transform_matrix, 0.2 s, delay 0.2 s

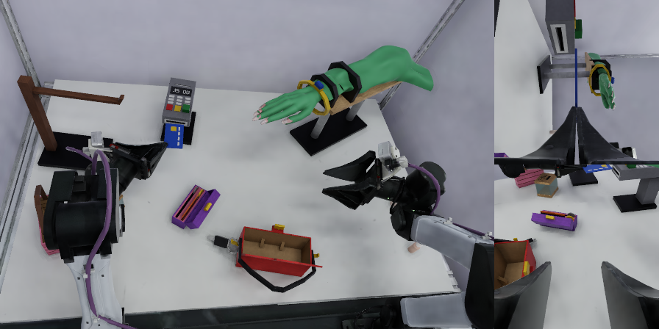R 300 -167 205, 31 95 3, 95 -31 -1, 50. L 443 221 138, 89 -46 3, -3 1 100, 2. Camera -118 200 859, 56 -21 -80, -11 -98 18
right matrix: 0.005 0.952 0.307 0.300 -0.032 -0.307 0.951 -0.167 0.999 -0.014 0.029 0.205; gripper: 0.050
left matrix: 0.458 -0.035 0.888 0.443 0.889 0.005 -0.458 0.221 0.012 0.999 0.033 0.138; gripper: 0.002

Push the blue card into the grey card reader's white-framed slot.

right matrix: 0.006 0.952 0.307 0.300 -0.032 -0.307 0.951 -0.167 0.999 -0.016 0.028 0.205
left matrix: 0.432 0.001 0.902 0.448 0.902 0.003 -0.432 0.223 -0.003 1.000 0.000 0.126; gripper: 0.000
